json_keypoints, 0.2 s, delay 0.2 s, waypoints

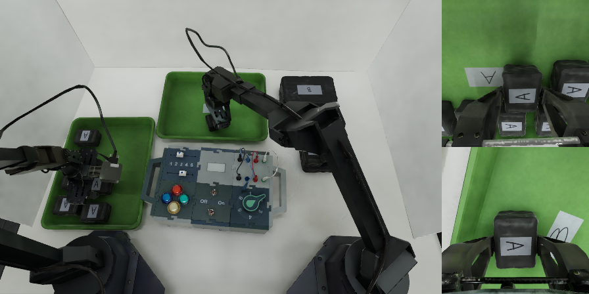R 451 34 31, -1 0 -100, 95 33 -1, 53. L 222 385 39, 3 2 -100, -100 1 -3, 52. Camera -3 0 746, 44 3 -90, 1 -100 -2
{"right": {"points": [452.5, 33.8, 150.9, 416.6, 22.3, 31.3, 485.4, 46.0, 30.5]}, "left": {"points": [218.1, 383.1, 159.3, 185.7, 385.3, 38.2, 258.1, 384.7, 40.5]}}

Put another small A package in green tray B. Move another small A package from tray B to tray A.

{"right": {"points": [449.6, 38.8, 150.5, 422.6, 30.2, 30.7, 474.4, 48.7, 30.3]}, "left": {"points": [210.9, 381.3, 152.7, 183.5, 381.9, 32.7, 238.3, 381.9, 32.7]}}
